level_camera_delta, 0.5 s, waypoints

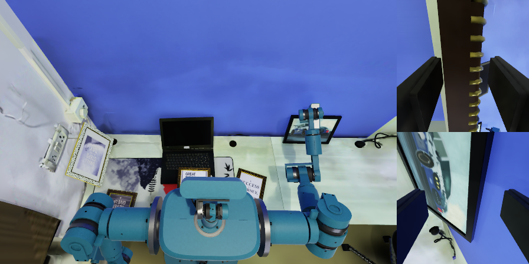R 699 1060 756, 37 81 46, 1 -50 86, 57. L -523 1316 171, 9 1 100, 0 -100 1, 36. Camera 1328, 0 85 53, 100 -1 0

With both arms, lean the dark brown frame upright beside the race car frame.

R500500500500499500515 L500500500500500500464
